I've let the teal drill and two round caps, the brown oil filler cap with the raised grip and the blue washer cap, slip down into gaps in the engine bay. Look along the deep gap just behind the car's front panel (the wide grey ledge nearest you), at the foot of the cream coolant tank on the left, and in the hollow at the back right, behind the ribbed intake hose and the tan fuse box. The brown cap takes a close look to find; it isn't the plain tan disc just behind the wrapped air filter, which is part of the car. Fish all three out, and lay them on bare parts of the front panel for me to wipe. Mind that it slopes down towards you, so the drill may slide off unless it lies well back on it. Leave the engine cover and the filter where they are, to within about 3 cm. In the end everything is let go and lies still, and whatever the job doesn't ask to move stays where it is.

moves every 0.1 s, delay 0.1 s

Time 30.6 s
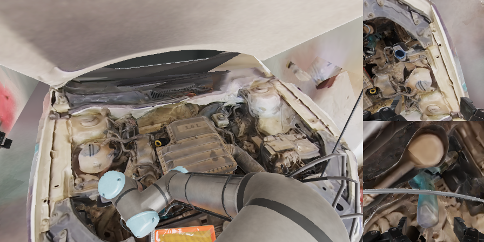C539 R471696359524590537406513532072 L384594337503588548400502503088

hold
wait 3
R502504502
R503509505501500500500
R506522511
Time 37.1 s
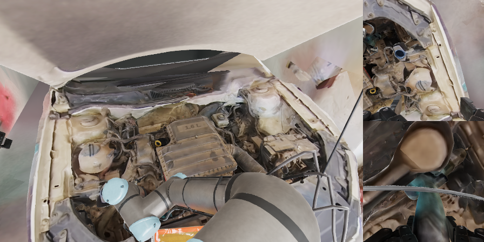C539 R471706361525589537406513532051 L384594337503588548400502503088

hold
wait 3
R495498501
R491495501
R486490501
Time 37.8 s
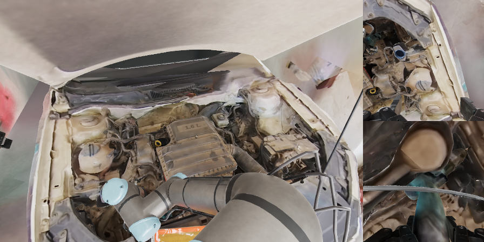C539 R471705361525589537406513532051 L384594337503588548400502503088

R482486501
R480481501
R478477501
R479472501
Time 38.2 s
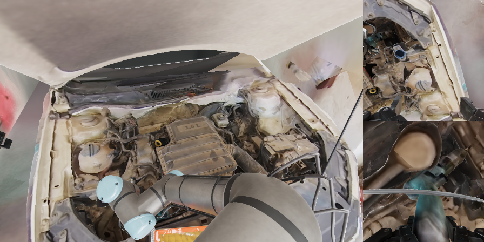C539 R467701361525589537406513532051 L384594337503588548400502503088

R479467501
R483462501
R487459500
R491457500
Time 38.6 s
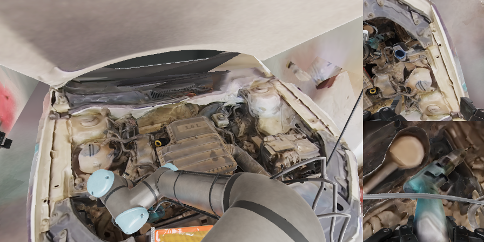C539 R462694361525589537406513532051 L384594337503588548400502503088

R495455500
R498454499
R500453497
R503452494
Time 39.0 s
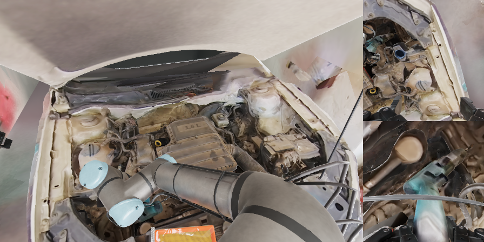C539 R461683361525589537406513532051 L384594337503588548400502503088

R505451491
R507450487
R509448483
R511445480
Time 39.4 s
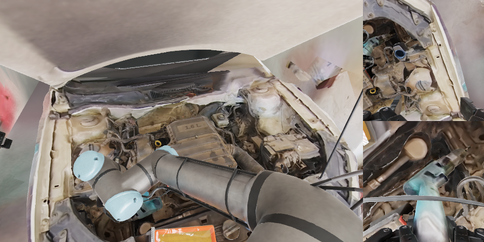C539 R462671358525589537406513532051 L384594337503588548400502503088

R512442479
R514435480
R515428483
R517420486
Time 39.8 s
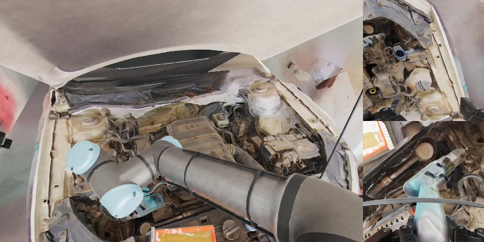C539 R465657354525589537406513532051 L384594337503588548400502503088

R517414490
R528414491
R538416492
R557430493
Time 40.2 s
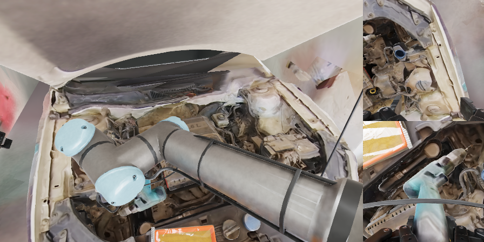C539 R470637351525589537406513532051 L384594337503588548400502503088

R573444493
R589463493
R600479493
R606489494
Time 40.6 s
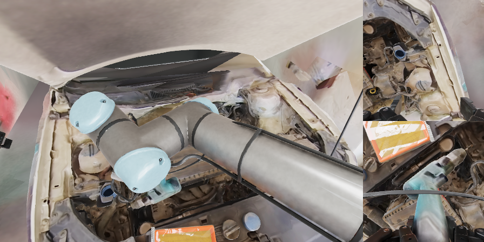C539 R488624349525589537406513532051 L384594337503588548400502503088

R609495494
R610498494
R611500494
R611501494
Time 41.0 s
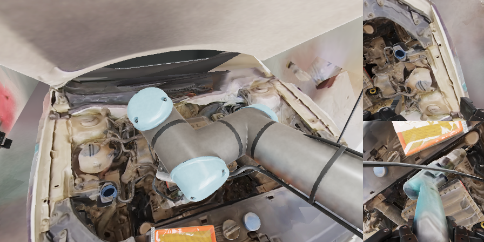C539 R514622348525589537406513532051 L384594337503588548400502503088

R612501494
R611501494
R611501494
R611501494
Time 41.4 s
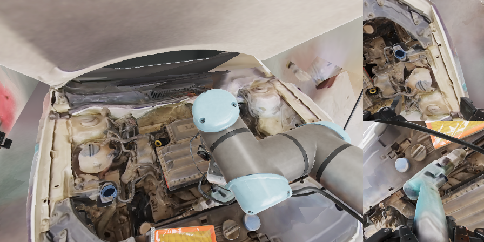C539 R541622346525589537406513532051 L384594337503588548400502503088

R611501494
R611501494
R611501494
R611501494
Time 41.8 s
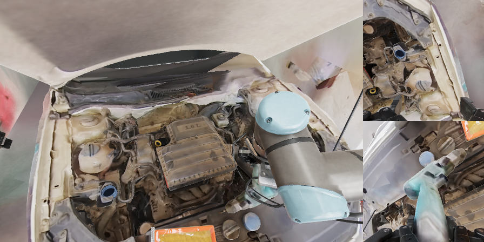C539 R568622345525589537406513532051 L384594337503588548400502503088

R610501494
R606509494
R602516493
R588533492
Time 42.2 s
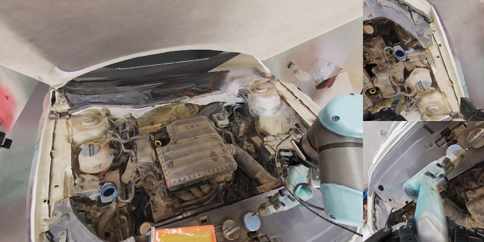C539 R594623343525589537406513532051 L384594337503588548400502503088

R575547492
R554558492
R538564492
R523557493
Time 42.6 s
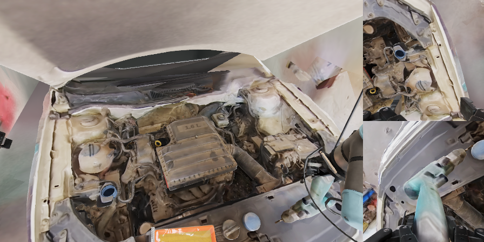C539 R611634341525589537406513532051 L384594337503588548400502503088

R513548494
R507533496
R503521498
R502512499
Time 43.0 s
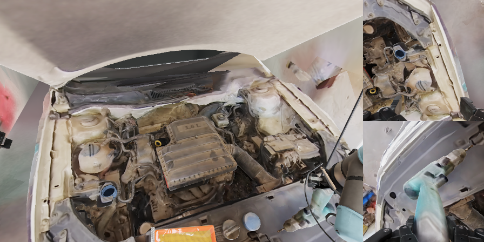C539 R614645340525589537406513532051 L384594337503588548400502503088

R501506500
R500503500
hold
hold
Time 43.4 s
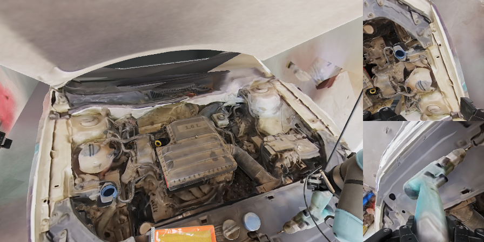C539 R614646340525589537406513532051 L384594337503588548400502503088

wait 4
R500506501
R500512502
R499524504
R497534505
R496537512495501499490
